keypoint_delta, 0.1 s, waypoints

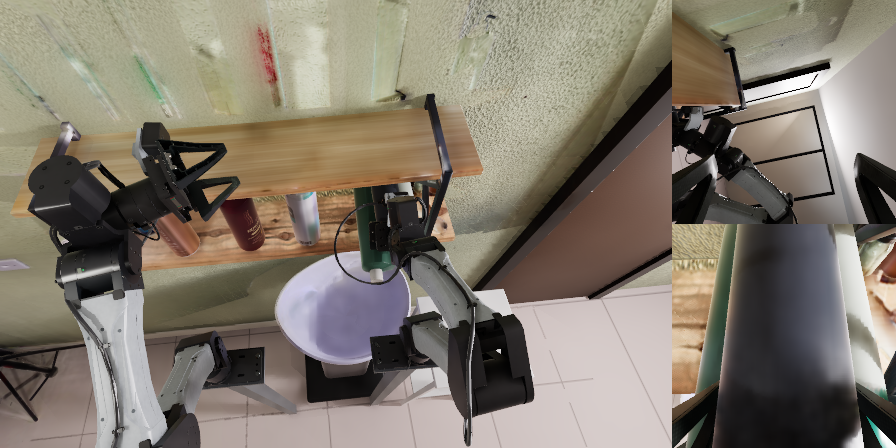R 126 797 455, -6 75 66, 100 0 9, 81. L -170 409 336, 87 -1 49, 10 -97 -20, 97. Camera 884, -2 86 51, 100 2 0

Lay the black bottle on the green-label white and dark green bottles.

R503501497498505495507501495 L500500501499496500500505499
